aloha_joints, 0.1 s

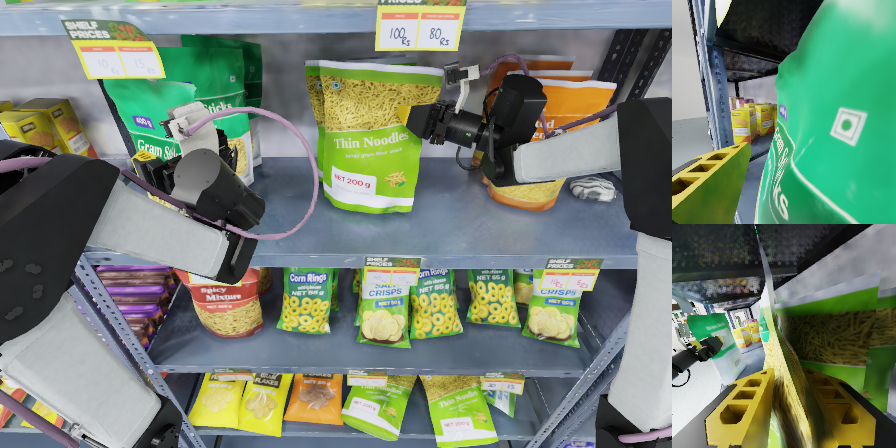R joints 9 112 76 49 -52 20, 495 -65 199, 46 88 13, 88 -44 -17, 25. L joints -20 87 33 86 -66 27, 351 315 195, 63 74 22, 75 -66 5, 75. Camera -137 47 427, 79 3 -62, 2 -100 -1
[-0.347, 1.515, 0.579, 1.504, -1.144, 0.478, 0.80, 0.166, 1.960, 1.319, 0.857, -0.908, 0.346, 0.27]

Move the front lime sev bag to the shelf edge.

[-0.347, 1.515, 0.579, 1.504, -1.144, 0.478, 0.80, 0.165, 1.940, 1.327, 0.894, -0.898, 0.352, 0.20]
